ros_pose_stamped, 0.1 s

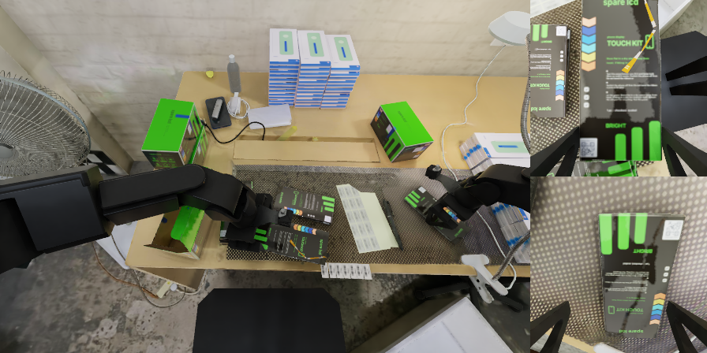R 449 -460 46, 0 3 -100, 59 -81 -2, 95. L 376 21 112, -12 -44 -89, -97 25 0, 77. Base. Camera 217 23 647, 50 -1 -87, 0 -100 1
right_pose: {position: {x: 0.4495, y: -0.4598, z: 0.0456}, orientation: {x: -0.950, y: -0.311, z: -0.006, w: 0.013}}
right_gripper: {position: 0.0950}
left_pose: {position: {x: 0.3759, y: 0.0210, z: 0.1116}, orientation: {x: 0.595, y: -0.769, z: 0.142, w: 0.186}}
left_gripper: {position: 0.0775}
base: {forward: 0.0000, left: 0.0000, turn_left: 0.000}

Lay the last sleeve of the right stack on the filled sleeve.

right_pose: {position: {x: 0.4436, y: -0.4862, z: 0.0372}, orientation: {x: -0.954, y: -0.300, z: -0.001, w: 0.008}}
right_gripper: {position: 0.0962}
left_pose: {position: {x: 0.3759, y: 0.0210, z: 0.1114}, orientation: {x: 0.595, y: -0.769, z: 0.142, w: 0.186}}
left_gripper: {position: 0.0602}
